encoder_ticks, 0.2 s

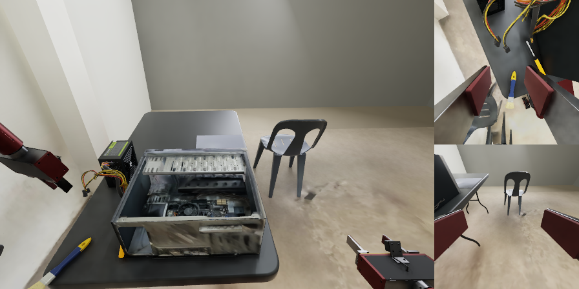R joints 80 -71 -72 -135 26 58 1, 427 -415 110, 94 1 -35, 1 -100 -1, 92. L joints -137 -64 108 -117 -54 129 -27, 535 465 217, 24 -13 -96, -31 -95 5, 42. Torso joints 463. Base. Camera 87 1 643, 85 0 -53, 0 -100 0
2953,1238,1228,510,2341,2708,2062,92,489,1321,3277,716,1430,3520,1740,42,463,0,0,2048

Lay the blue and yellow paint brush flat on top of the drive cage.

2953,1238,1228,510,2341,2708,2062,92,511,1353,3259,646,1359,3577,1737,42,463,0,0,2049
